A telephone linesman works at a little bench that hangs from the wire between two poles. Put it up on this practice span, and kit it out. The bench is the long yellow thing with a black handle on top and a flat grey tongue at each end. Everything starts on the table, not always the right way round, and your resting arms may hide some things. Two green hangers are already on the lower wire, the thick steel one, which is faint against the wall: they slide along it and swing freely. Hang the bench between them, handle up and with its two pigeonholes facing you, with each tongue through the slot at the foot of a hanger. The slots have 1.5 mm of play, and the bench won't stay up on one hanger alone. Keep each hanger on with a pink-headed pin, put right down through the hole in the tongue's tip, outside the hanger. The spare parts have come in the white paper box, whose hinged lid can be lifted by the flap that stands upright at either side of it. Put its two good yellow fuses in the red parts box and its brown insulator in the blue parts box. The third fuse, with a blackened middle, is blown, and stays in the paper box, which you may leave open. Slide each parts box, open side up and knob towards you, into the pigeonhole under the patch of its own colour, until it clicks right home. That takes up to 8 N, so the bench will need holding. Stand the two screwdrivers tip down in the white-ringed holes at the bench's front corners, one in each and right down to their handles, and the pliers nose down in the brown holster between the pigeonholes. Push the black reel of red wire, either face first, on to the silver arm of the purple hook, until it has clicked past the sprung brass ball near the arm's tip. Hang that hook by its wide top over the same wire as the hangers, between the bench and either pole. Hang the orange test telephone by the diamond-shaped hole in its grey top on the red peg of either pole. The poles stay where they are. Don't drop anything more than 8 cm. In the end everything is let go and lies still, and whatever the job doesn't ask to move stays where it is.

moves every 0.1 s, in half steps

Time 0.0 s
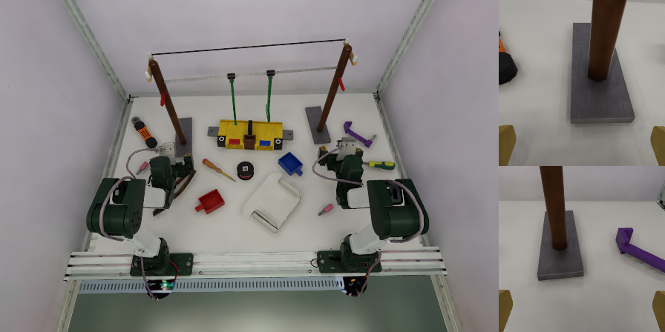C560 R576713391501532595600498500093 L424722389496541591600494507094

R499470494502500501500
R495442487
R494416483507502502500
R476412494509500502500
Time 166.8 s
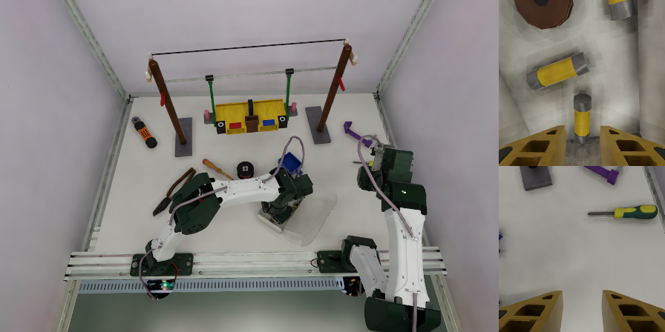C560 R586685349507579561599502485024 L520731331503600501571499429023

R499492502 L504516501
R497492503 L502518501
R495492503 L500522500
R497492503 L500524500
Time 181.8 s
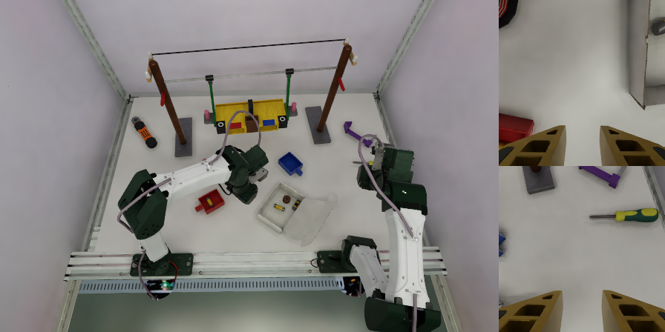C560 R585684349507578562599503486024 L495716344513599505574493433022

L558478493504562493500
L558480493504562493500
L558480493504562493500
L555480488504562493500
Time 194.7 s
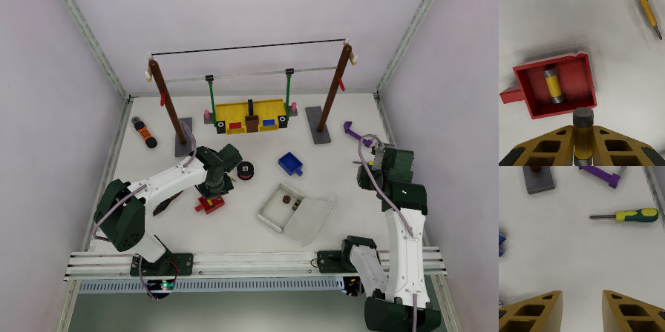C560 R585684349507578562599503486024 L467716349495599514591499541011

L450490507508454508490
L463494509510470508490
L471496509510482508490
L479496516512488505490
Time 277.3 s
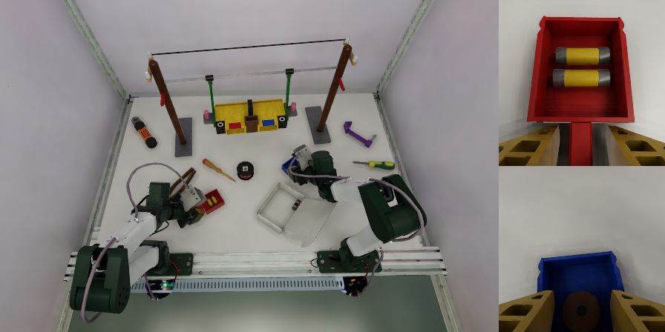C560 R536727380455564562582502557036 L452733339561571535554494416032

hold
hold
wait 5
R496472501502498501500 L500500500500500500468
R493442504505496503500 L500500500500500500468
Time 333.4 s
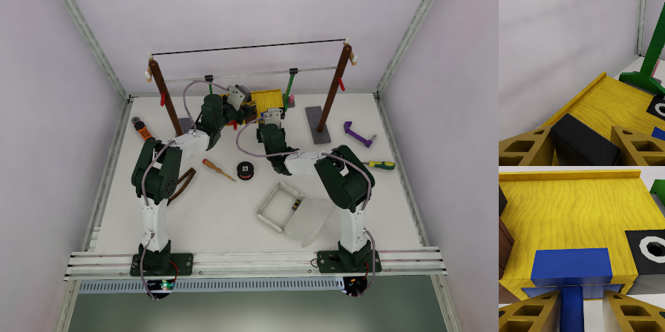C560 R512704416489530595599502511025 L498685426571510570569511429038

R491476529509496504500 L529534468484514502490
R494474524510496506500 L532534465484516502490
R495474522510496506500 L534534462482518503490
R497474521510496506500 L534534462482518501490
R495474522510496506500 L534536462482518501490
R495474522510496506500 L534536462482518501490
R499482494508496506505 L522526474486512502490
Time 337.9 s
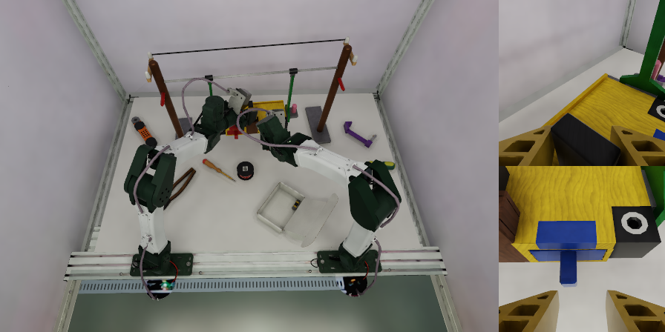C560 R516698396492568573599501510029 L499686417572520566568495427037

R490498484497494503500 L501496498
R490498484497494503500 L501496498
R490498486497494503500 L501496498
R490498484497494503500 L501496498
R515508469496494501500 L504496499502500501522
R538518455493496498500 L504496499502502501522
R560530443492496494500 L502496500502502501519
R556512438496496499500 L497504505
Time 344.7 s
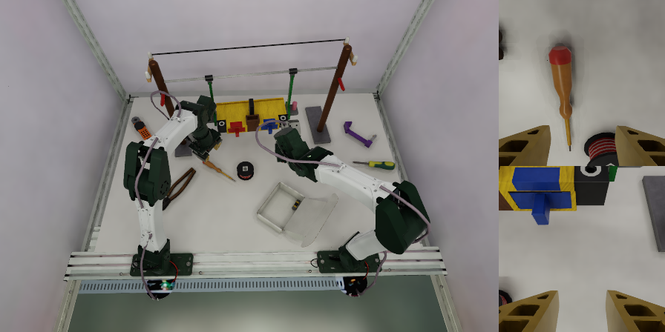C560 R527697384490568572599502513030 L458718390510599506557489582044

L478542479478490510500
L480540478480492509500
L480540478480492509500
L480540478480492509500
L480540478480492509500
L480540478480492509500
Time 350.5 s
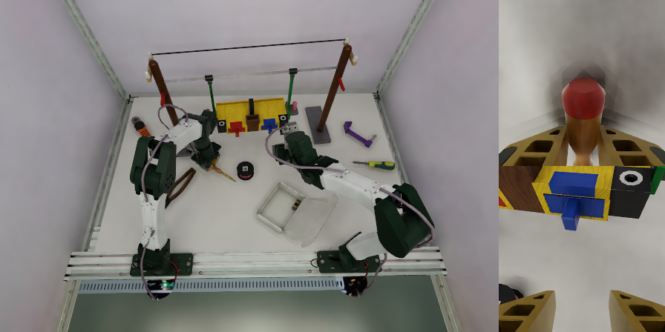C560 R522699386466558574593509536034 L456735386507600496554500584019

R455492518518468512500 L500404508513506503490
R453498516518464512500 L502394508527512510490
R451496517520456515500 L501390506539516517490
R447494518525450518500 L502394508549522523490
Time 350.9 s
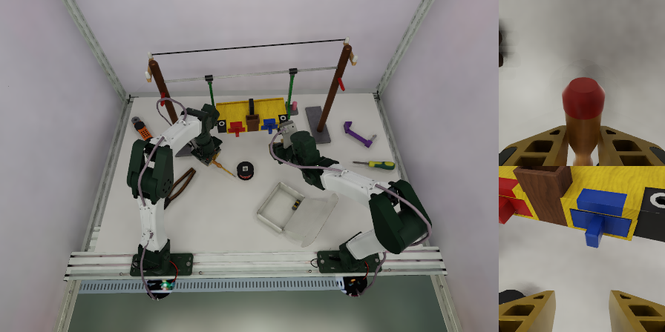C560 R518700389452550572586511550034 L458725387504600504558494581019

R442490517530448519500 L498408509554522527490
R437484512532444521505 L496424517559522528490
R437478510533442523505 L496430526561520528490
R438462516537444524505 L498426533563520527490
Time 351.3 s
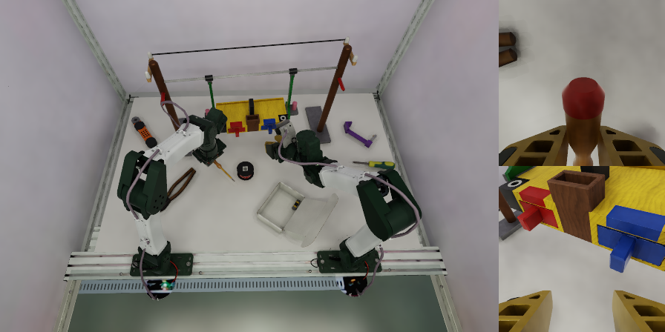C560 R513700391433538564572513568039 L460718384495597523569487572019

R437448518541444525500 L499418537566520524490
R436448516541444525500 L500414539568518524490
R436446516543442524500 L499412537568518524490
R444448506543444524500 L502408539568518524490
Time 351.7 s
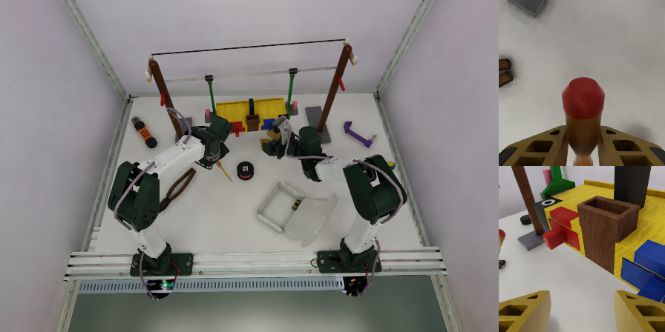C560 R507699395417523551554510584040 L462712384489589545578480559019

R453456495539444523500 L504406538568516522490
R464464489531458517500 L503402536569516521490
R475468490523470511500 L505400534569516520490
R480472493518482508500 L504396532571514519490
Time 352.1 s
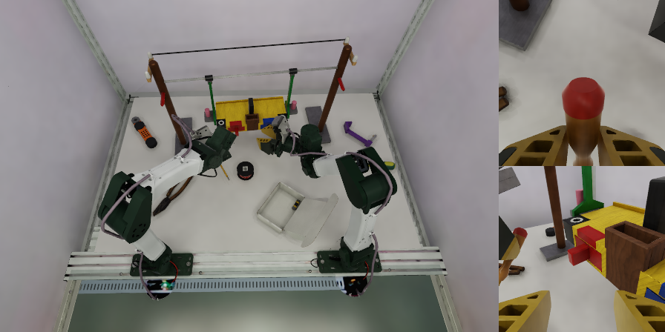C560 R504697394409512539540505592040 L463708384487577562586478546019

R485478498514488505500 L506392533571514519490
R488486501509490504500 L506390531570514517490
R488492503507492502500 L505386530572512517490
R489492505506492500500 L506384525572512515490
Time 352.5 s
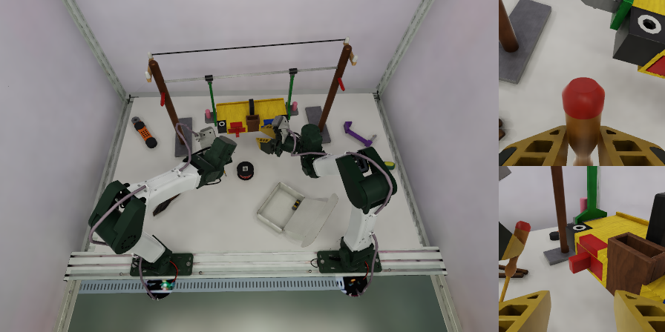C560 R504695393407509537537503593040 L465702384489558581594479528019

R489494505506494500500 L508380523571512513490
R489494507506494500500 L509380520571512513490
R491496504504494501500 L509382518571512511490
R491496504504494501500 L512384515566512508490
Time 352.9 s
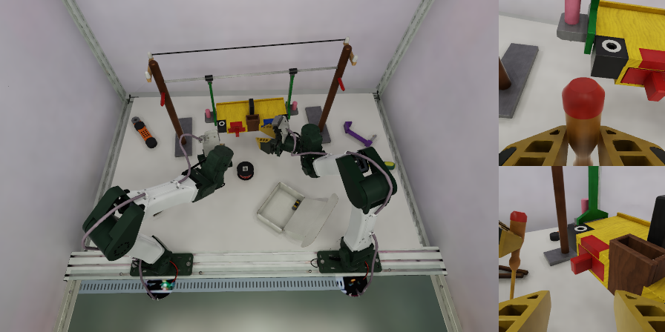C560 R503694393407509537537502593041 L467698384494539592598486512019

R491496504504494501500 L512384514561512503490
R491496504504494501500 L513384511556510500490
R491496504504494501500 L510392508548508496490
R491498506504496501500 L508408506543510499490
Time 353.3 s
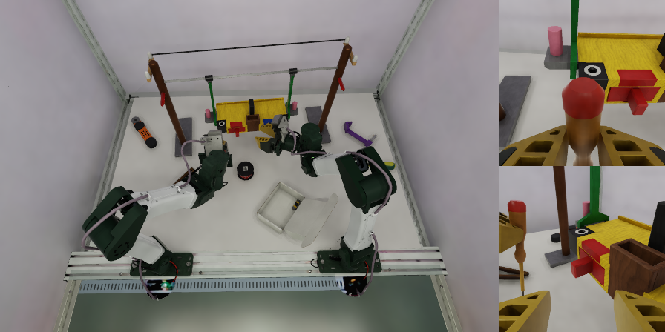C560 R503694393407508535536501593041 L469693385499524597600492503019

R495502503 L505426505540510504490
R496502501 L505440505537512507490
L508444506532510504490
L508446506527508499490
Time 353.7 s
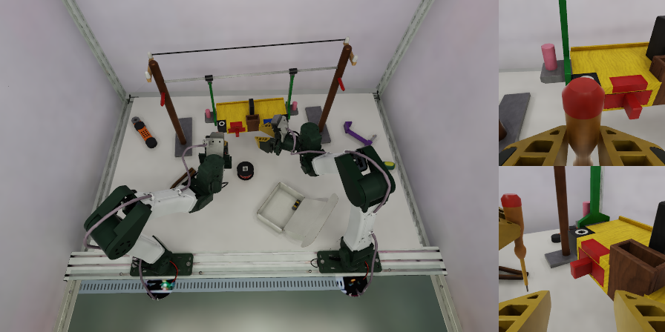C560 R503694394407508535535501594041 L470692385504515599600499496019

L505446505521504495490
L501448506518502491490
L499454504516500492490
L499454504516500490490
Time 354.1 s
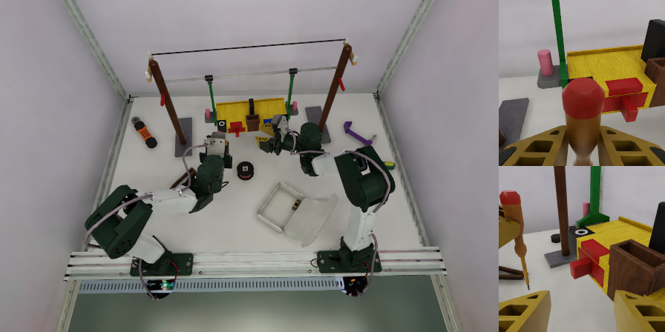C560 R503694394407508535535501594041 L471691385505514599600501495019

L497454505516500490490
L497456505516500490490
L497456505516498490490
L497456505516498490490
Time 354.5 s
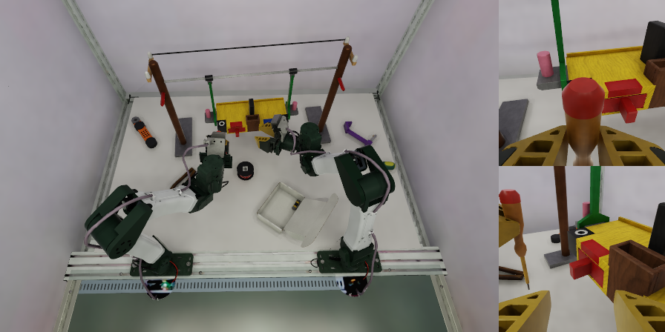C560 R502694394407508535535500594041 L471691385506513599600501494019

L497456505516498490490
L497458503516498490490
L497458503514498490490
L497460503514498490490
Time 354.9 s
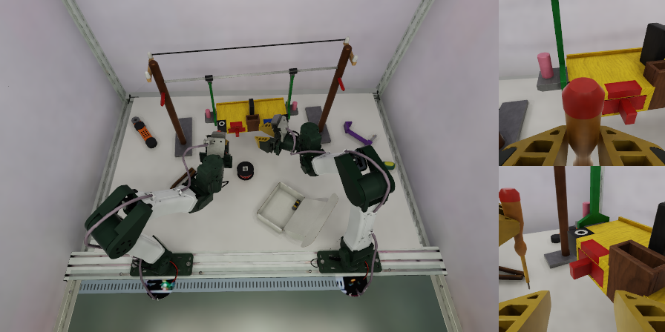C560 R502694394407508535535500594041 L471691385506513599600500494019

L497460503514498490490
L497460503514498490490
L497460503514498490490
L497460503514498490490
L497460503514498490490
L497462503514498490490
L497468503511498493490
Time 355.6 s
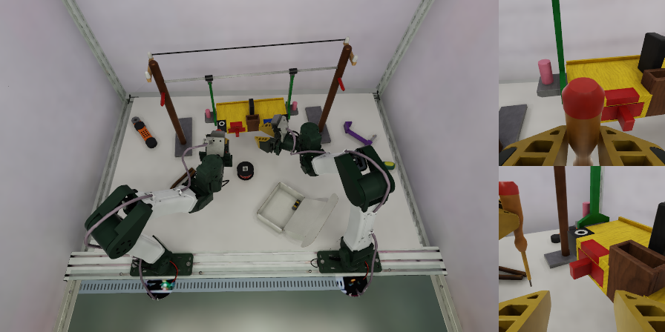C560 R502694394407508535535500594041 L471689385506509599600499494019

L496476501509498494490
L496482501505500497490
L496482501505500497490
L496484501
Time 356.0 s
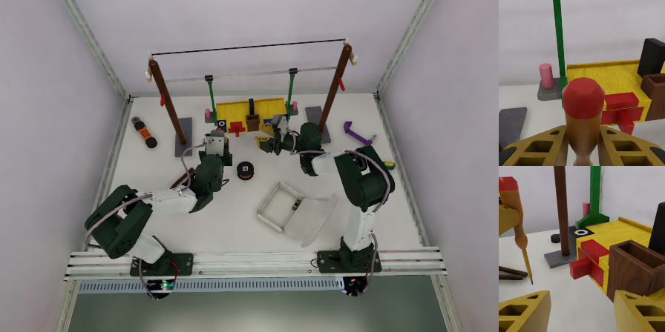C560 R502694394407508535535500594041 L471688385506508600600498494019

L496484501
L496486499
L497438513505498495490
L498390525509498494490
L499344537508498492490
L500316541510500491490
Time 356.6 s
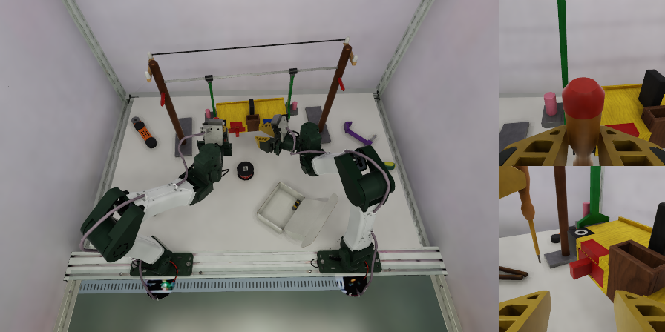C560 R502694394407508535535500594041 L471674390504504600600495497019

L504360548500502500490
L510418557490504509490
L512470565488506511490
L515500568488506509490
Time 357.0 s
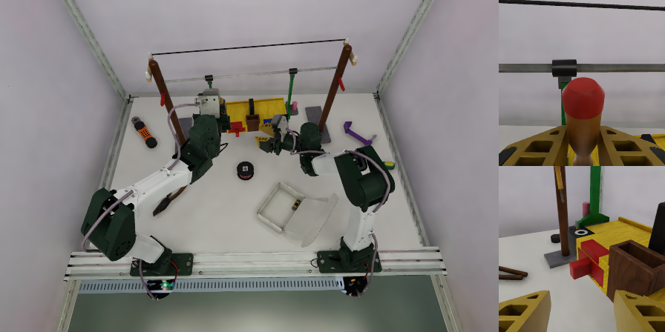C560 R502694394407508535535500594041 L471657400502502600600493498019

L514510554491506506490
L513500542497506503490
L510490532502506500490
L508492523
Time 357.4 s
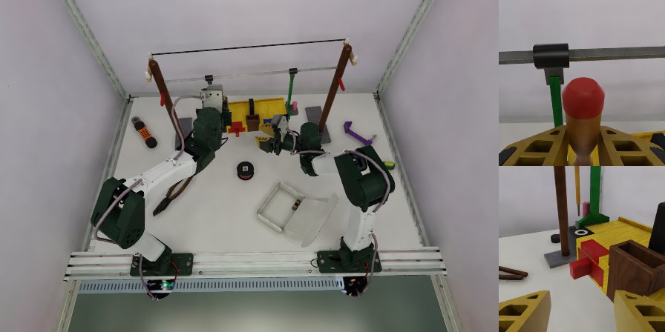C560 R502694394407508535535500594041 L471662406503507600600497497019

L505496513502504500490
L506492507
L505494503
L502498501
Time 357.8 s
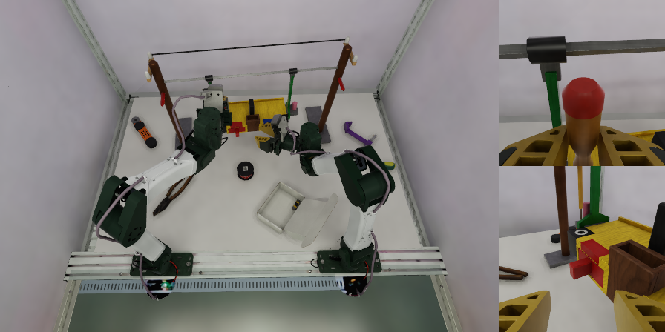C560 R502694394407508535535500594041 L471663407504507600600497496019

L502506501
L500514500500502500490
L502508501
L502502501
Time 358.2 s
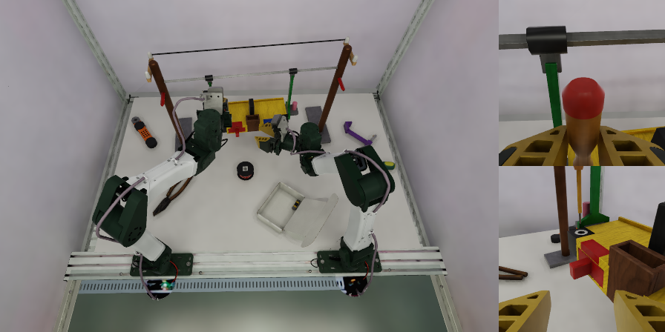C560 R502694394407508535535500594041 L471664407504507600600497496019

hold
hold
hold
hold
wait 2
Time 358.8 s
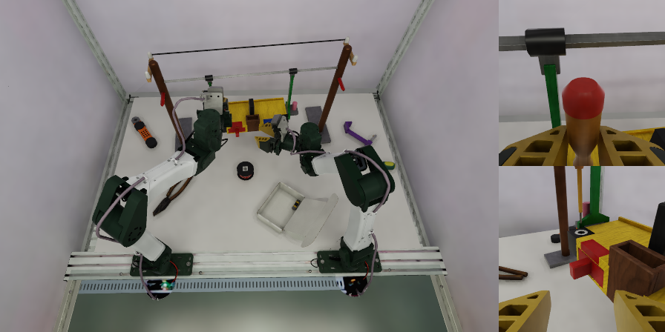C560 R502694394407508535535500594041 L472664407505506600600497496019

hold
hold
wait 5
L500506500
L500510500
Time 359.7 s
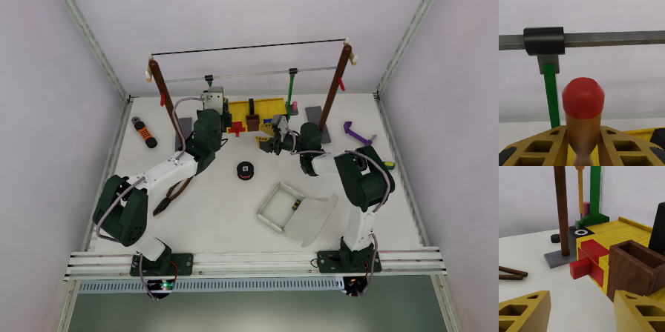C560 R502694394407508535535500594041 L472664407505506600600497495019

L500512500
L500512500
L500504500
hold
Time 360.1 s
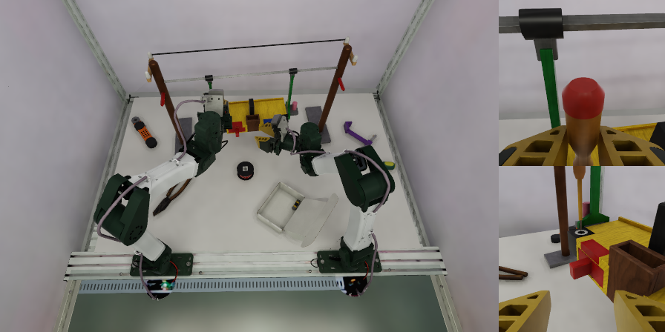C560 R502694394407508535535500594041 L472667407505507600600497495019

hold
L500496500
hold
hold
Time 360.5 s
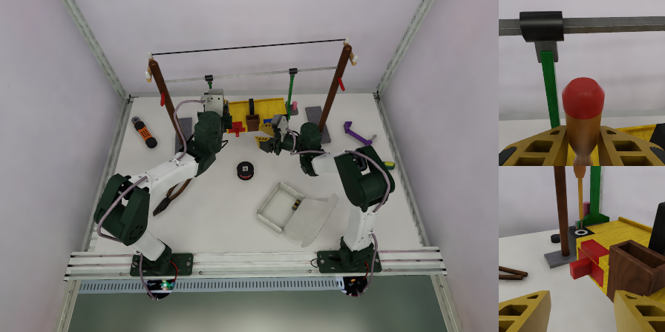C560 R502694394407508535535500594041 L472666407505506600600497495019

hold
L500504500
L500508500501500498490
L500516500
L500520502
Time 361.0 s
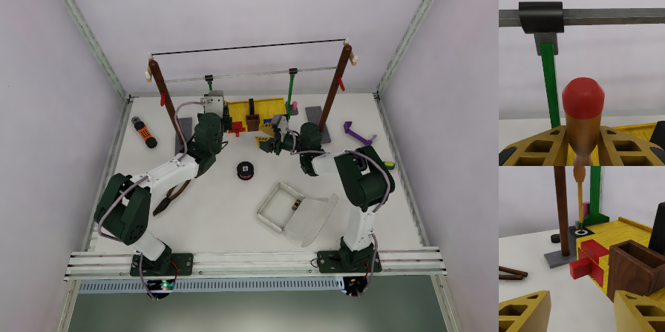C560 R502694394407508535535500594041 L472668407505506600600497495019

L500532502
L500542502
L500550502
L500544502
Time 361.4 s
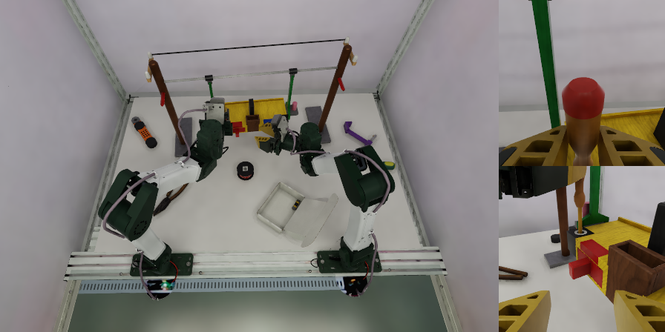C560 R502694394407508535535500594041 L471677407505508600600497495019

L502528501
L502516501505500495490
L502508501505500495490
L502510501
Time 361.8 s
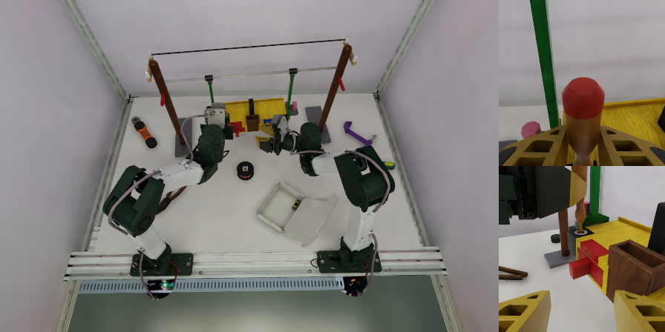C560 R502694394407508535535500594041 L471682407505507600600497495019

L502512501
L502514500
L502514500500500498490
L502514500
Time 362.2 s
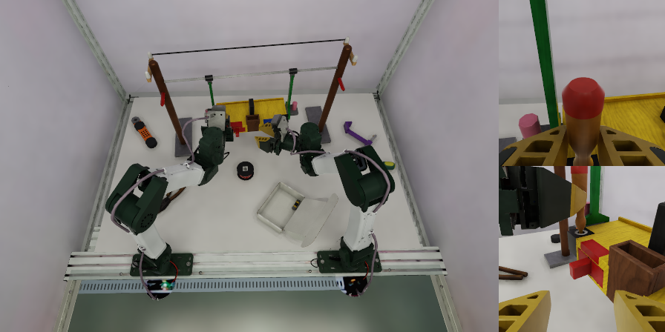C560 R502694394407508535535500594041 L471684407505507600600497495019

L502508500
L502504500
hold
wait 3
R524496481496506501500 L502500500500500498526
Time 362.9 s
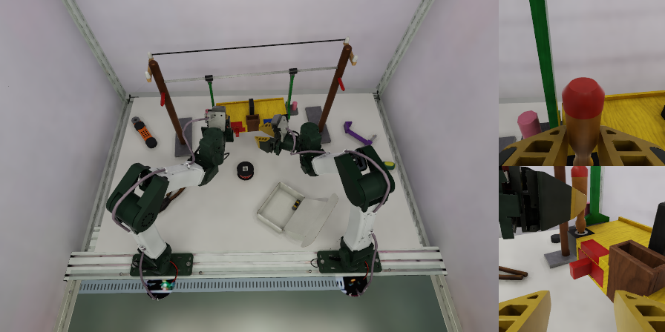C560 R502694394407508535535500594041 L471685407505507600600497495021

R546492463492512502500 L500500500500500498526
R566486444488518503500 L500500500500500498521
R558472458495516505500
R559470481487526507500
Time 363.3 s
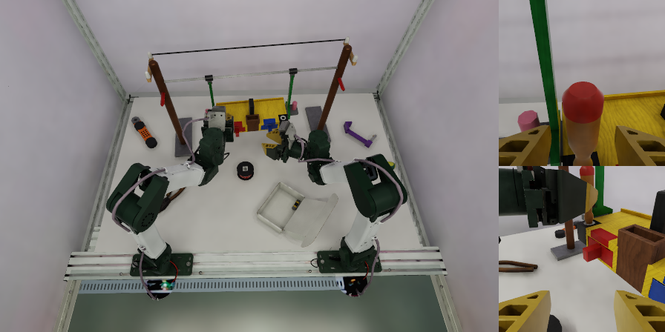C560 R509693387408509538538504592041 L471685407505507600600497495043

R561490497475534506500
R574500498465544507500 L499488473500498498500
R581498500461548510500 L499476447501496498500
R565502502467540508500 L496472445
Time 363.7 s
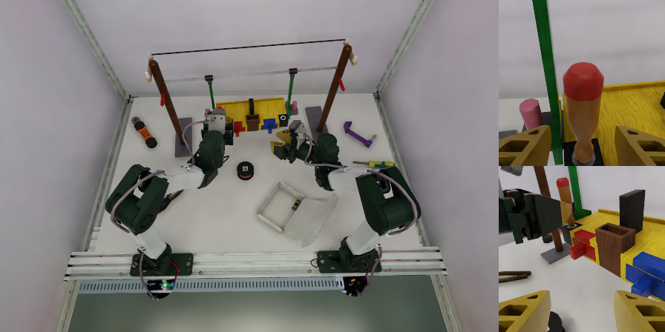C560 R517690386414510550551515585041 L472687404506509599600498494043

R567508504465542507505 L495456439505496495500
R573514504461546508505 L489456439505494495500
R584514499457550509500 L486480436500494498500
R589510500457554511500 L488494437
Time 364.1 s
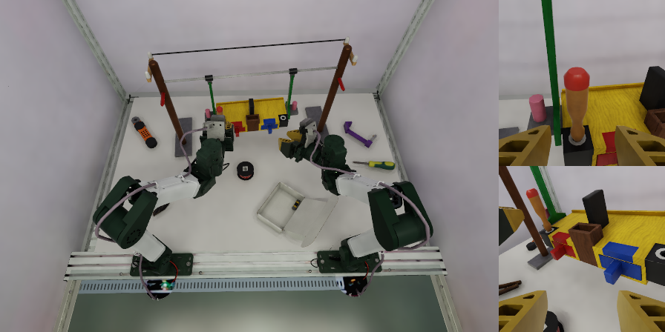C560 R526687386424514563564528571045 L472682395507506600600496493043

R588498504460554512500 L487500458496494501500
R587488509460554512500 L487498474496494501500
R590494506460554512500 L486492487498492500500
R592496505460554512500 L487488489500494500500
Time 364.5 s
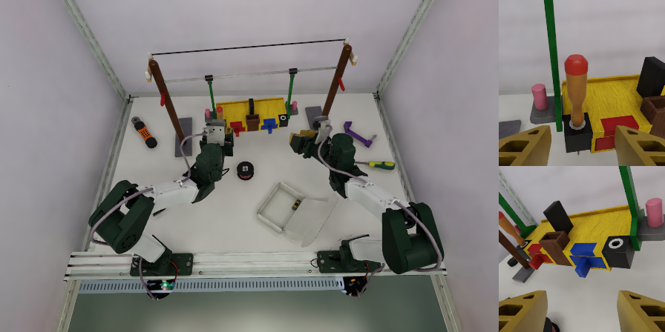C560 R536685387438521576576541551045 L472683392507507599600497493043

R591500501460554512500 L489488488500494500500
R590504498458554513500 L489488488500494500500
R591506493458554513500 L489486488500494500500
R593508491459554510500 L489486490500494500500
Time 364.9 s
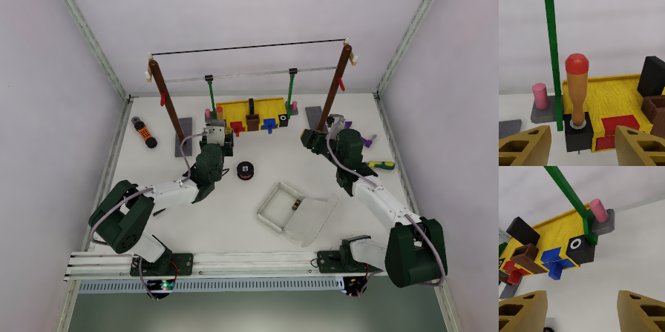C560 R547684388454532583582552525045 L472684392507507599600497493043

R592510489459554510500 L489486488500494500500
R592512487459554510500 L489486488
R589522485459554508500 L489486490
R587532486456552507500 L491486490
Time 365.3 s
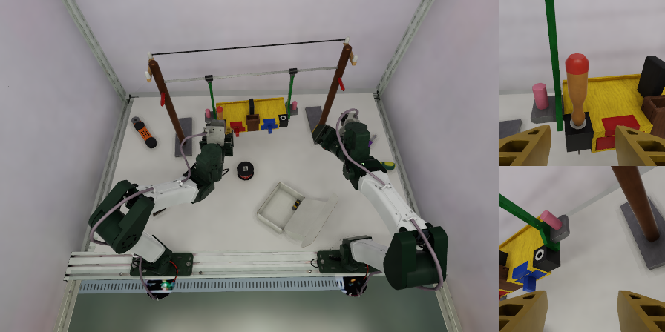C560 R558685389471546584581558496045 L472684392507507599600497493043

R587534484456552507500 L489486490
R589534484454554508500 L489486488
R590530479454554508500 L489486490
R591526475456554507500 L489486490
